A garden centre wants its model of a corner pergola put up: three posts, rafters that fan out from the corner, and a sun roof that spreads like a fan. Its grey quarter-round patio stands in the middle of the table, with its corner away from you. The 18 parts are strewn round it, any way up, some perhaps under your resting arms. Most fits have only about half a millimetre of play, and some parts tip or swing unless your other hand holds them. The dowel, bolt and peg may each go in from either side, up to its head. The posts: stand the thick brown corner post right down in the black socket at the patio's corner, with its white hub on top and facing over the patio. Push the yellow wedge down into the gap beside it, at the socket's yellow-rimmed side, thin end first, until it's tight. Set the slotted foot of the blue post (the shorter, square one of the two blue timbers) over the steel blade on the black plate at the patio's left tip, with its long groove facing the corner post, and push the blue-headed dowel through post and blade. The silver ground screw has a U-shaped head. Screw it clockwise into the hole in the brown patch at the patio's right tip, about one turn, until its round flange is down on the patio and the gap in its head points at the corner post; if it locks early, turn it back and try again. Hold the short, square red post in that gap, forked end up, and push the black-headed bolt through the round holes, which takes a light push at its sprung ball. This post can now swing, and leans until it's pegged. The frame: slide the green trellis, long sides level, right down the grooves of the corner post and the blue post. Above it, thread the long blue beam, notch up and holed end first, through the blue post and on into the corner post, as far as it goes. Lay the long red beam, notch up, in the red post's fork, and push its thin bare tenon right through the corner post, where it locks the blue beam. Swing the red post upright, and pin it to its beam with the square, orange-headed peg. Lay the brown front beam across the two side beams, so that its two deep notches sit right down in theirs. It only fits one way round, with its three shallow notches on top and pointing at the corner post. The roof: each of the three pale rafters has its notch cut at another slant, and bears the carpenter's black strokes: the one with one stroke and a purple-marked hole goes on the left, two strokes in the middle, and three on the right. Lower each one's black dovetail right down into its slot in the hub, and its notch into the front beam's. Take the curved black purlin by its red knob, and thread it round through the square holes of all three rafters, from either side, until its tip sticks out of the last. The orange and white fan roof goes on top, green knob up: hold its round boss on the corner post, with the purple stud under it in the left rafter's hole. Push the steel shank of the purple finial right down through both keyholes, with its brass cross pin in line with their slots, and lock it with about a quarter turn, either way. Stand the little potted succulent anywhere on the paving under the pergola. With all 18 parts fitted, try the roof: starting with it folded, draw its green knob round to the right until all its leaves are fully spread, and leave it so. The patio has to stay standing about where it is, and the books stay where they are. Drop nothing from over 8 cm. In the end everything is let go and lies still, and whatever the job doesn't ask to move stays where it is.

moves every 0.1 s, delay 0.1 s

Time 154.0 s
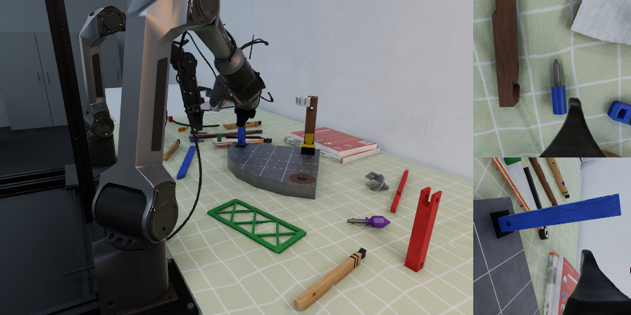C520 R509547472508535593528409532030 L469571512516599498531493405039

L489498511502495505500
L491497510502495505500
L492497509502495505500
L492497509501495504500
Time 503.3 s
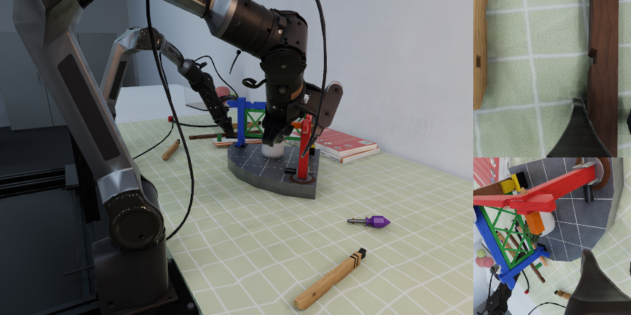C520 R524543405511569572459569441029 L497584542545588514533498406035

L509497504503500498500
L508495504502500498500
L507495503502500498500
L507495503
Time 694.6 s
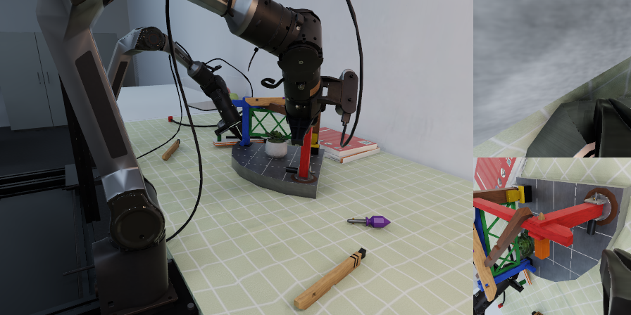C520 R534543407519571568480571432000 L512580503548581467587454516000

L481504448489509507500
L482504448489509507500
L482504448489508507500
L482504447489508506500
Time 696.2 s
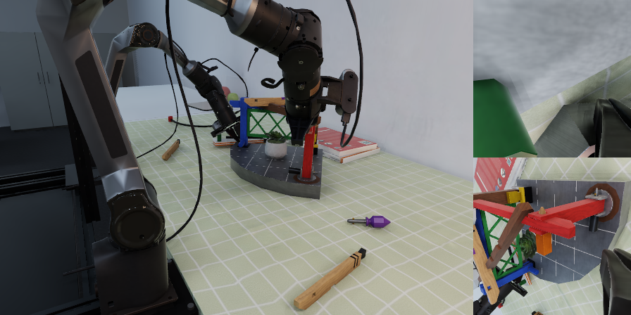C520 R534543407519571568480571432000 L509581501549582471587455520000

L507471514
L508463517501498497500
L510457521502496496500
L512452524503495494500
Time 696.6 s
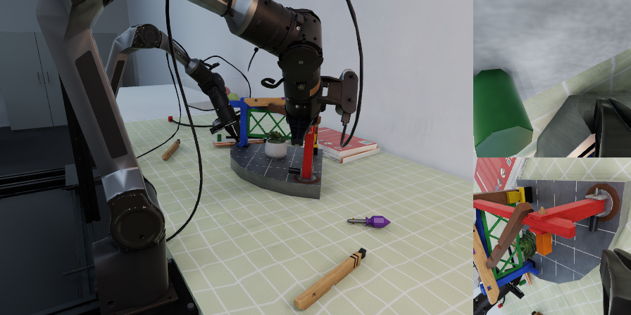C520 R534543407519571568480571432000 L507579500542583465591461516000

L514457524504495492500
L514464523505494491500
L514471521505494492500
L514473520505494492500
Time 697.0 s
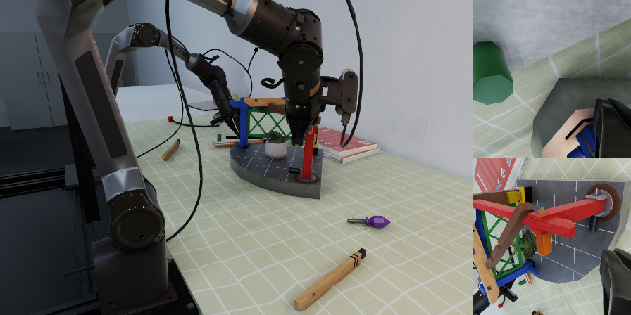C520 R534543407519571568480571432000 L507574501541584463591462515000

L514473520505494491500
L514473519505494491500
L514473520505494491500
L514473520505493491500
L514473520505493491500
L514473520505493491500
L514474520505494491500
L514474520505494491500
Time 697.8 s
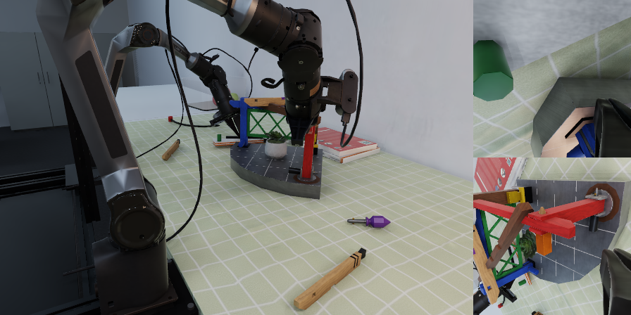C520 R534543407519571568480571432000 L507573501541584463591462515000

L513478517504494493500
L512481515503495493500
L512482514503495494500
L511482514504495494500
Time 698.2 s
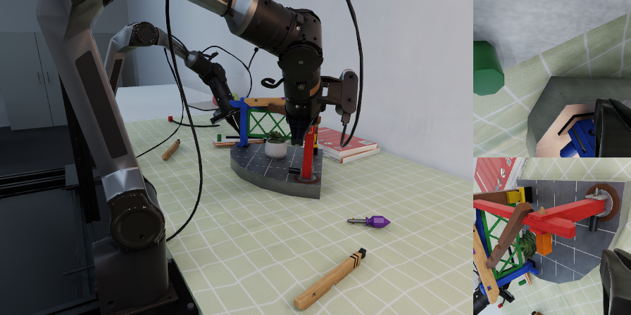C520 R534543407519571568480571432000 L508572502542583465591460516000

L511482514503495494500
L511483513503495494500
L511483513504496494500
L511483513504496494500
L511483513504496494500
L511483513504496494500
L511483513504496494500
L511483513503496494500
L511483514504496494500
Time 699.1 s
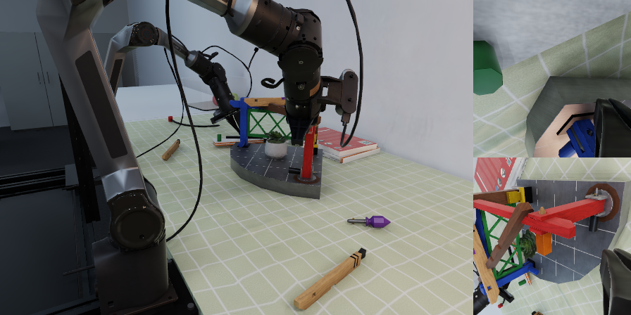C520 R534543407519571568480571432000 L508571503543583465590460516000

L508486511503496495500
L507488510502496495500
L506489509502496496500
L506490509502497496500
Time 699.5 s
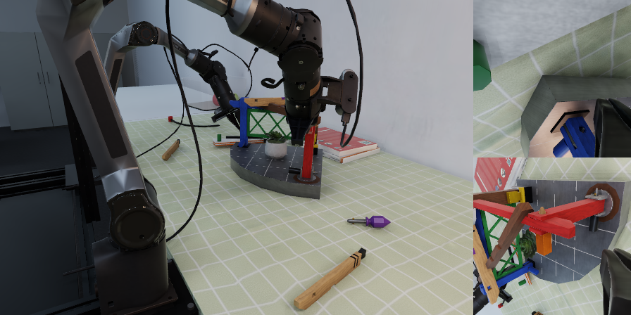C520 R534543407519571568480571432000 L509570503544583466590459516000

L506489509502496496500
L506490509502497496500
L506490509502496496500
L506490509502497496500
L506490509502496496500
L506490509502497496500
L506490509502496496500
L506490509502497496500
L506490509502497496500
R508507489496503498523 L505487514502496496500
R516515478491505495523 L504483518502496496500
R521521471488507494515 L503481522502497496500
R524523466487508493500 L503478522502497496500
R525523463486508494500 L502478520501498497500
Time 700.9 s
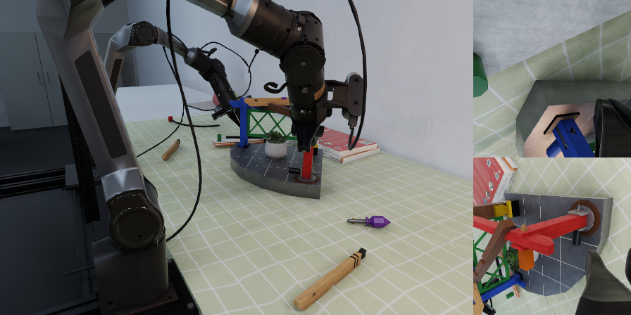C520 R537547401525575561481566427022 L509568507546582467589457517000

R524523464487508494500 L503479519501498497500
R523522462486507494500 L512471510500497493500
R522521461486507494500 L521465502499496490500
R521519461486507493500 L526461496497496487500
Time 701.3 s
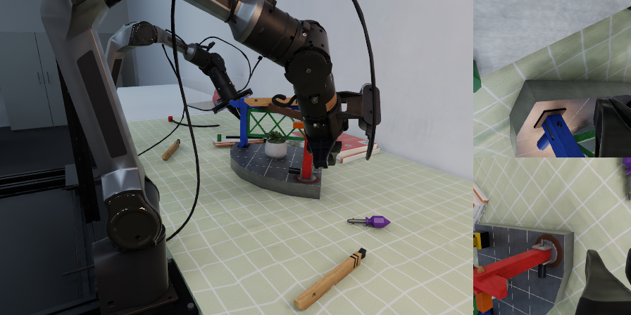C520 R545553390535581548480556420022 L510563511548581468587455518000

R521518460486506493500 L528454493496496485500
R520517459485506493500 L529451490496496485500
R519515460486506493500 L527452490496496486500
R518514460486505493500 L525452487495497486500
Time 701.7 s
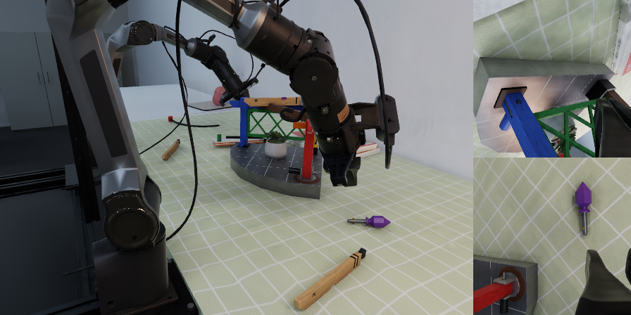C520 R551558377544584533479545413022 L518552508558574466581446523000

R519513458485504492500 L524452484494497486500
R518511460486503493500 L523453484494498486500
R517509460485503492500 L522454480493499487500
R516508460485502492500 L521454478492499487500
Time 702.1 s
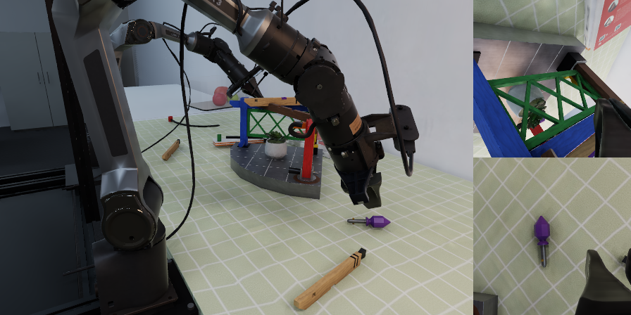C520 R556562364551584518478533408022 L524541503567564462574439527000

R515507461485502492500 L520456477491499488500
R514506462486501492500 L518456474490500489500
R514505462486500492500 L517456472490501489500
R513504464486499492500 L515458472490502490500
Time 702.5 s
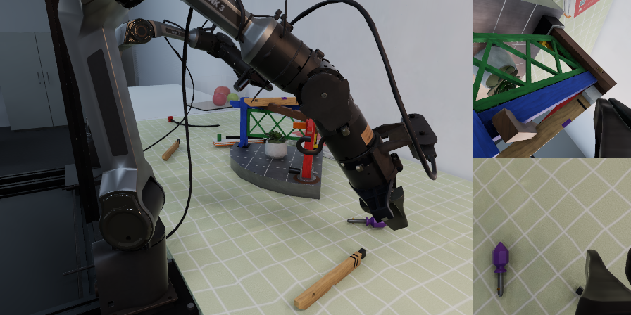C520 R560564352558581504479520404022 L530532494571554456569436533000

R512503466485497492500 L513458470489502490500
R511502467485496492500 L512457469488502490500
R511501470486496492500 L511459470489502490500
R511501469485494491500 L508467481492501492500
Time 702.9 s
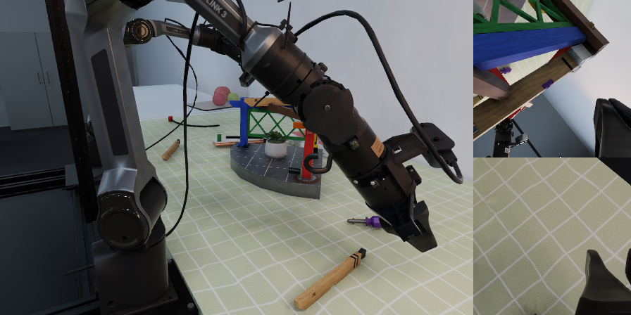C520 R564565340565576493482506402022 L534523484573543447566435538000

R511500468483491490500 L504475492496500494500
R509501471483488490500 L502481499498499496500
R508502476483485490500 L501484501499499496500
R504504486487482491500 L501485502499499497500
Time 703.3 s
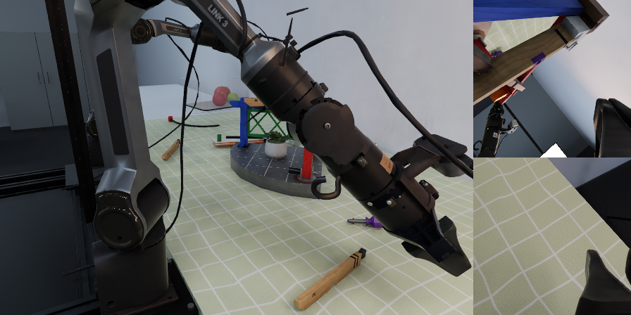C520 R566565329573567486491489401022 L535520480573539444565435540000

R502505493489480492500 L501485503499499497500
R497508503493479493500 L501485503499498496500
R493510510495477495500 L501487503499498497500
R487512518498476496500 L502487503499498497500
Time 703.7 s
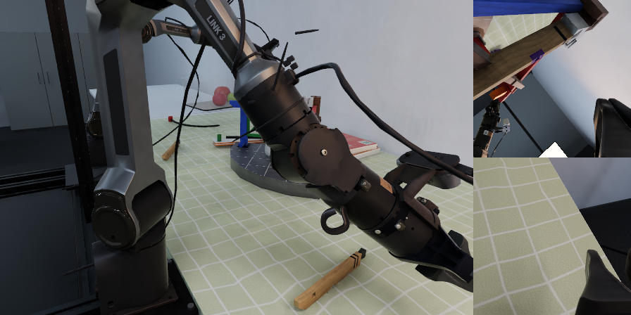C520 R566567325580560494511475404022 L535519480573538444565435540000

R483513523501476497500 L502487503499498497500
R478514529505476498500 L501487503500498497500
R474513531507476499500 L501487503500498497500
R470511534510477500500 L502487504500498496500
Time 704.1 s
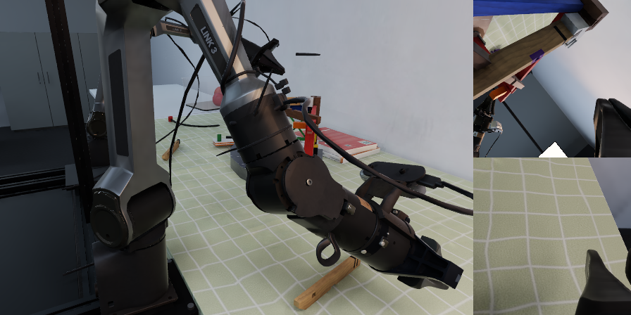C520 R560570331581557514534474410022 L535519480573538444565435540000

R467510536511477501500 L502487504500498496500
R476506527509485502500 L501487504500498497500
R475504527510486502500 L501487504500498497500
R474503526512487502500 L502487504499498497500
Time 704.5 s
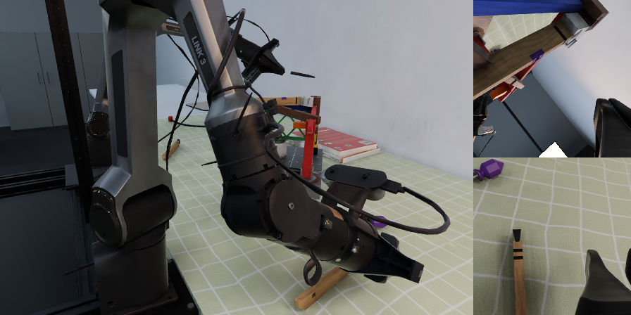C520 R551572340575555536553481418022 L535519480573538444565435540000

R475502524511488502500 L502487504500498496500
R477507519509491505500 L501487503500498496500
R480510513507495507500 L501487503500498497500
R482512509505498507500 L502487504500498497500
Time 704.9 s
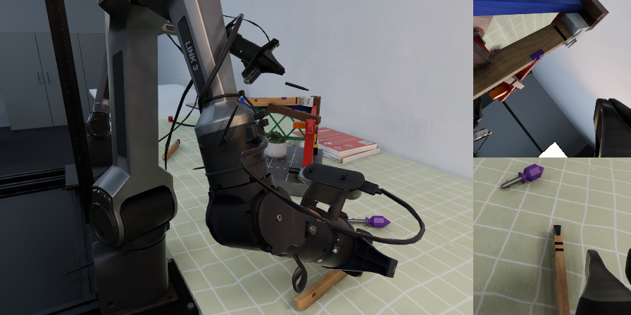C520 R544573346569554548563488423022 L535519480573538444565435540000

R484512507505498506500 L502487504499498497500
R487511506504499506500 L501487504500498496500
R489509505504499505500 L501487503500498496500
R489508506503499505500 L502488503500498497500
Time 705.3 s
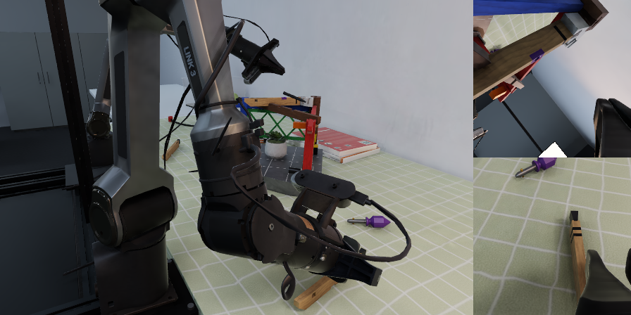C520 R539576347565556551565494424022 L535519480573538444565435540000

R489509505503499505500 L502488504500498497500
R489509505503499505500 L501487504500498497500
R490509504503500505500 L501487504500498496500
R493507503502500504500 L502487504500498496500
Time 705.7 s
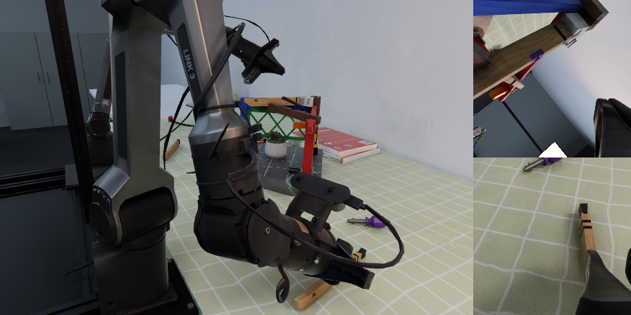C520 R537578348563557552566496425022 L535519480573538444565435540000

R495505503502500503500 L502488504500498497500
R495504503502500503500 L501487503500498497500
R496504503502500503500 L501487504500498497500
R496504503502500502500 L501487504500498496500
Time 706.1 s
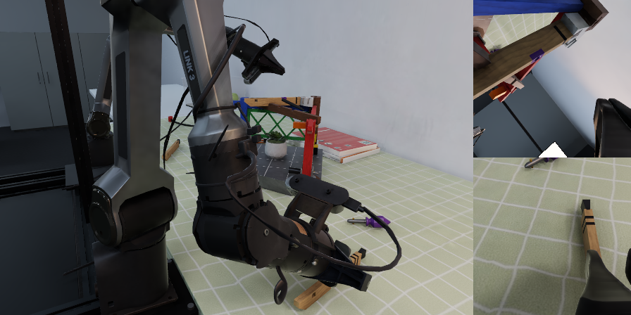C520 R537578348563558552565497424022 L535519480573538444565435540000

R496503503502500502500 L501487504500498496500
R496503503502500502500 L502487503500498497500
R496503504503500502500 L501487503500498497500
R496503503502500502500 L501487504499498497500
R496503503502500502500 L502487504500498496500
R496503503502500502500 L501487504500498496500
R496503503502500502500 L501487503500498497500
R496503503502500502500 L501488503500498497500
R496503504502500502500 L501487504500498496500
R497502503 L502487505500498496500
R498501502 L502487505500498496500
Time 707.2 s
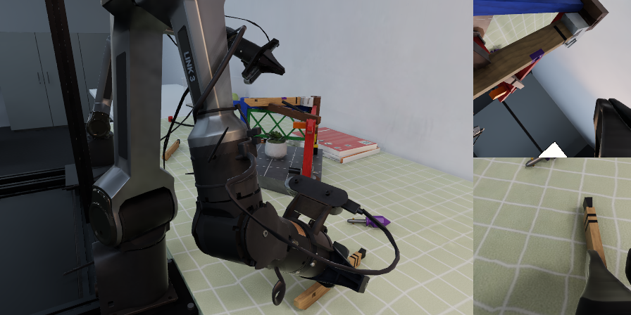C520 R536579349562558552565498424022 L535519480573538444565435540000

R498501502 L501487504500498496500
R498501502 L502487504500498496500
R499501501 L502487504500498496500
L502487504500498496500
L502487504500498496500
L502487504500498496500
L501488503500498496500
L501490502501499497500
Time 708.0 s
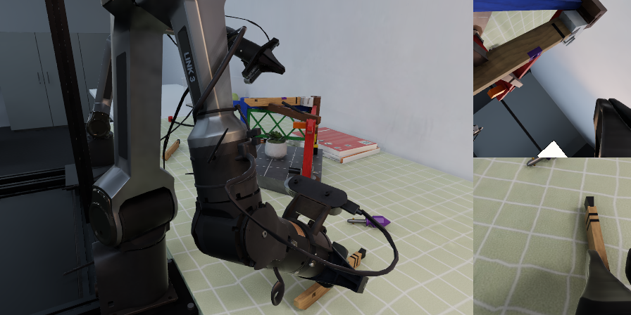C520 R536579349562558553565499424022 L535518480574537444564435540000

L501493502
L501496503
L500498502
L500499502
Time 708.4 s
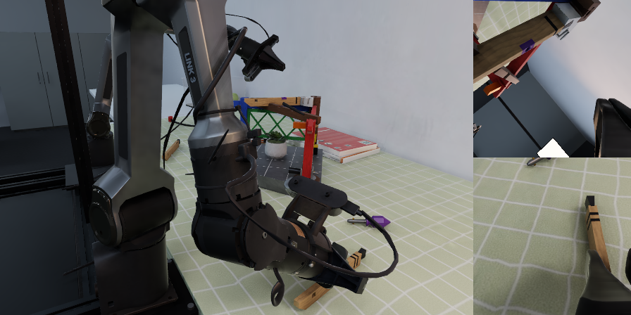C520 R536579349562558553565499424022 L535516479574536444563433540000

L500499503
L500499503
L501499502
L501499502
L500499503
L500499503
L501499502
L501499502
R506505506 L500499502
R511510510501499499500 L500499503
R514512512 L501499503
R515510509 L500499502
R515507506500500498500 L500499502
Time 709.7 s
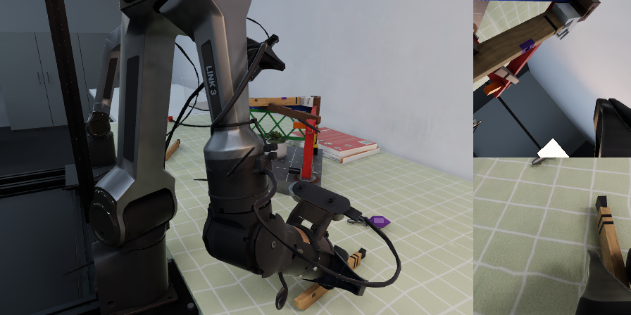C520 R537583353560558555566502425022 L535516479574536444563433540000

R513506504 L501499503
R512504504 L500499502
R511501502499500497500 L500499502
R511501502499500497500 L501499503
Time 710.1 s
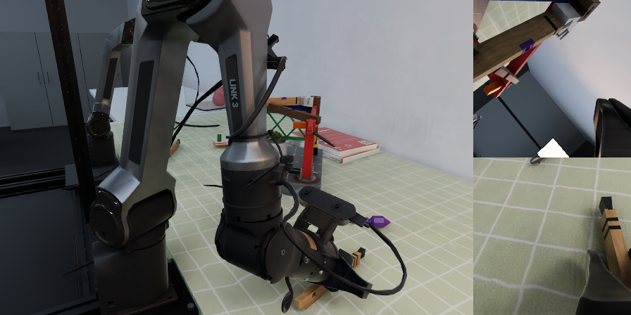C520 R540585355560558555566504425022 L535516479574536444563433540000

R511501503499500497500 L501499502
R511501504499500497500 L500499502
R510500503499500497500 L500499503
R509499501499499497500 L501499503
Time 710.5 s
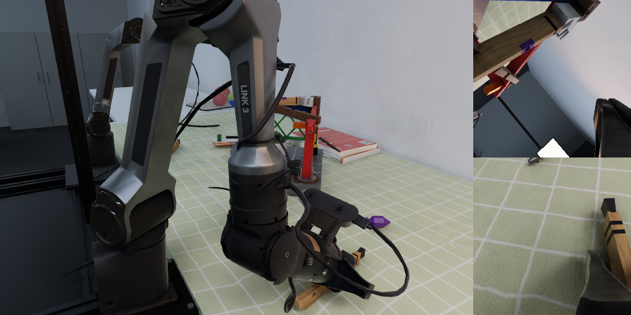C520 R541587356560558555565503425022 L535516479574536444563433540000

R507497500499499497500 L501499502
R506497499499499497500 L500499502
R506497500499499497500 L500499502
R506497500499499497500 L501499503
